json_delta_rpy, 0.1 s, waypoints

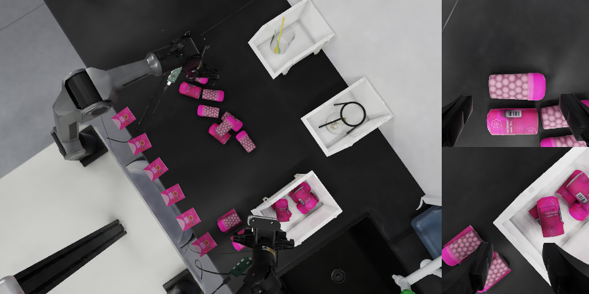R 336 -242 121, 30 19 -93, 77 -63 12, 51. L 445 276 52, 8 7 -99, 58 -81 -1, 91. Camera 336 -26 935, 4 6 -100, 82 -57 0

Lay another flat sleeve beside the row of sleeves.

{"right": {"position": {"x": -107.2, "y": 16.1, "z": -33.3}, "rotation": {"roll": -1.8, "pitch": 12.6, "yaw": -24.3}}, "left": {"position": {"x": 2.8, "y": 0.5, "z": 9.9}, "rotation": {"roll": 0.5, "pitch": -1.1, "yaw": -0.1}, "grip": 0.93}}
